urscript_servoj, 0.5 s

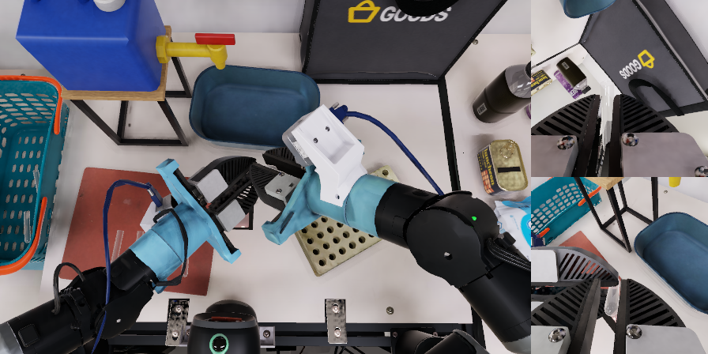R joints 31 69 -56 36 37 -28, 261 -25 382, 42 68 -60, 72 -65 -23, 16. L joints -57 71 -30 -29 -25 -115, 265 -2 352, 72 -65 -23, 62 46 64, 9. Camera 112 -23 849, 28 0 -96, 0 -100 0
servoj([0.5440, 1.1964, -0.9712, 0.6209, 0.6435, -0.4898]) # right
rq_move(212) # right
servoj([-0.9871, 1.2312, -0.5193, -0.5144, -0.4322, -2.0076]) # left
rq_move(231) # left

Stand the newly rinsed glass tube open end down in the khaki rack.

servoj([0.5471, 1.1918, -0.9532, 0.6119, 0.6371, -0.4825]) # right
rq_move(255) # right
servoj([-0.9894, 1.2319, -0.5196, -0.5227, -0.4336, -2.0025]) # left
rq_move(255) # left
